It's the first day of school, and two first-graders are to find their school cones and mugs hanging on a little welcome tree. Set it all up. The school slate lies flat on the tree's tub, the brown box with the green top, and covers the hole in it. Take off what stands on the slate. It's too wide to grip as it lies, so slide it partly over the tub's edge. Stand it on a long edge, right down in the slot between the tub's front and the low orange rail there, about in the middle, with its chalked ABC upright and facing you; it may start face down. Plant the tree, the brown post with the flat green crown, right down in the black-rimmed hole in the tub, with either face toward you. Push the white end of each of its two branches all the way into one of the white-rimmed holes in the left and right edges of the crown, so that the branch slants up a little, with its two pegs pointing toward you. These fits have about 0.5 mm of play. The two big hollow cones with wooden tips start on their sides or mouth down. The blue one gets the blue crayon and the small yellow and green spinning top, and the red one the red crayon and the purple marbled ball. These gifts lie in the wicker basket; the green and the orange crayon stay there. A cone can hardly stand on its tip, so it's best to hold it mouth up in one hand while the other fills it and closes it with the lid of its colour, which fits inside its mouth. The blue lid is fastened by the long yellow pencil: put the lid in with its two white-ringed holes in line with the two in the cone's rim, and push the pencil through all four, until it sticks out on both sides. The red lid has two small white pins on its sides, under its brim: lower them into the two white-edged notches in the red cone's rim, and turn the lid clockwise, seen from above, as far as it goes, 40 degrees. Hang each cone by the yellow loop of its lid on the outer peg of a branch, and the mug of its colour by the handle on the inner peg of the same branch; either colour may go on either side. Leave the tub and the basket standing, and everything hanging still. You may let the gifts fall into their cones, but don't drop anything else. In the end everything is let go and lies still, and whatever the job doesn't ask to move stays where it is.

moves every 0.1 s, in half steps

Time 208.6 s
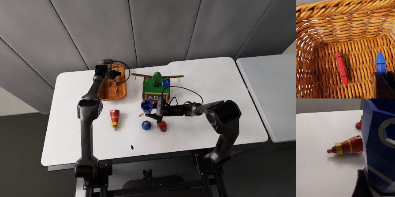C562 R492711340407533515515499599043 L435731419505587548600493502009

L557416430488470471493
L575420409485462463493
L586422396483454457493
L588422390481450454493
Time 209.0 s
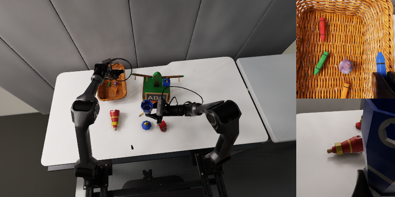C562 R492711340407533515515499599043 L446717405512589543594475525009

L587424388481448452493
L587426388481446452493
L587430386480444450493
L587432386478442450493
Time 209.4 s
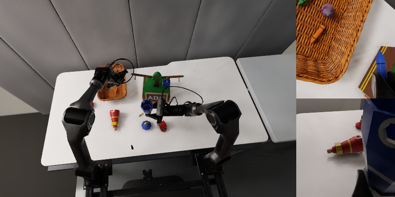C562 R492711340407533515515499599043 L459704387522589540572458555009

L589432386476442448493
L591432386474444448493
L591434384470448450493
L593436385468450449493
